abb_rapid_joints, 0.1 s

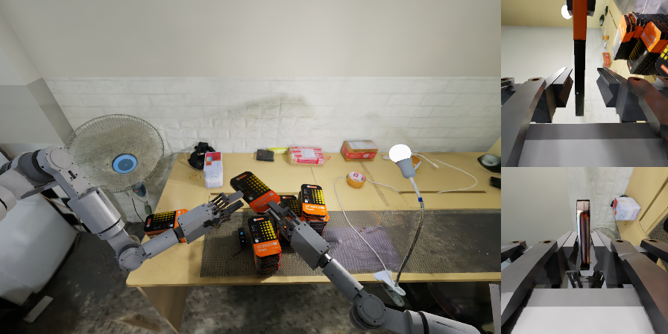R joints 109 -73 -144 -95 111 -36 9, 544 -72 363, 82 58 0, 0 0 -100, 15. L joints 12 67 58 -98 58 83 -66, 585 39 357, 60 -80 -1, -2 0 -100, 33. Torso joints 147. Base. Camera 103 0 920, 76 0 -65, 0 -100 0
T_ROB_R: MoveAbsJ [109.3,-73.1,-144.2,-95.1,110.8,-36.2,8.9], vmax, fine, tool0;
T_ROB_R: g_MoveTo 14.9;
T_ROB_L: MoveAbsJ [12.1,67.3,58.2,-98.1,58.3,83.0,-65.9], vmax, fine, tool0;
T_ROB_L: g_MoveTo 33.1;
Set_torso [147.1];
Set_base [0.0,0.0,0.0];

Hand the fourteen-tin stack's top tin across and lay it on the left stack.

T_ROB_R: MoveAbsJ [109.0,-73.2,-143.9,-95.1,110.6,-35.9,8.9], vmax, fine, tool0;
T_ROB_R: g_MoveTo 0.0;
T_ROB_L: MoveAbsJ [11.9,68.0,57.9,-97.0,57.6,82.3,-66.4], vmax, fine, tool0;
T_ROB_L: g_MoveTo 33.5;
Set_base [-0.1,0.0,0.0];
